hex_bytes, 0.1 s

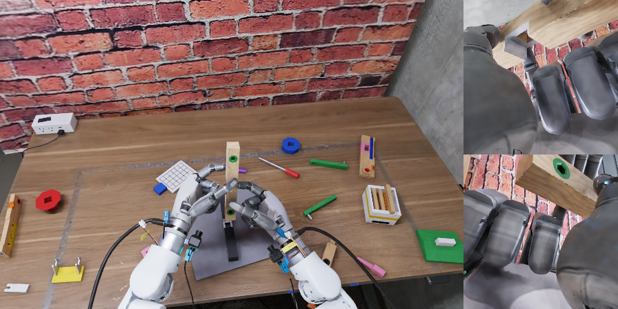R 1 650 415, -95 -31 -1, 9 -27 -96, 38, tips -60 -142 231, -57 -188 232, -26 -147 132, -5 -150 127, 11 -158 120. L 4 585 431, 97 -19 15, -10 27 96, 24, tips -71 151 216, -71 185 216, -34 149 119, -14 153 120, 4 157 115. Camera 873, 0 76 65, 100 0 0

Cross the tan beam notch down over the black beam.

8008008008088057F2FFF82C7AF7EB8228567EA800800800800800800800800800800800800800800800FFF800800800800800800800800800800800800800800800
